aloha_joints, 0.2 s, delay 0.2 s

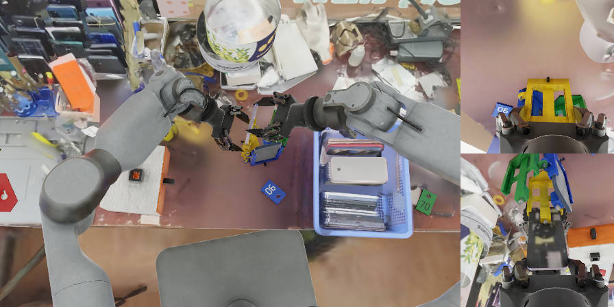R joints 35 24 -85 106 -110 24 20, 497 -100 245, 32 63 -71, -90 44 -1, 67. L joints -13 -80 81 -45 137 11 -61, 504 -91 69, -27 -56 -78, 90 -44 0, 79. Camera 177 11 1228, 24 -4 -97, -18 -98 0
[-0.219, -1.397, 1.416, -0.778, 2.399, 0.198, -1.069, 0.88, 0.617, 0.418, -1.485, 1.856, -1.915, 0.421, 0.357, 0.75]

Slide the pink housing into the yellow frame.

[-0.219, -1.397, 1.416, -0.778, 2.399, 0.198, -1.069, 1.00, 0.575, 0.440, -1.500, 1.835, -1.927, 0.377, 0.333, 0.63]
